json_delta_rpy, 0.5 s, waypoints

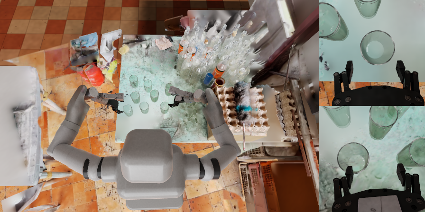R 447 -121 162, 24 61 -75, 96 -27 8, 70. L 402 218 143, 3 -56 -83, -100 -4 0, 70. Camera -19 -21 1282, 35 -1 -94, 0 -100 2

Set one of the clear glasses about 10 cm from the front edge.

{"right": {"position": {"x": -28.9, "y": 23.5, "z": -18.9}, "rotation": {"roll": -6.7, "pitch": 6.4, "yaw": 15.5}}, "left": {"position": {"x": -3.8, "y": -4.3, "z": -2.5}, "rotation": {"roll": 0.5, "pitch": 0.3, "yaw": -2.1}}}
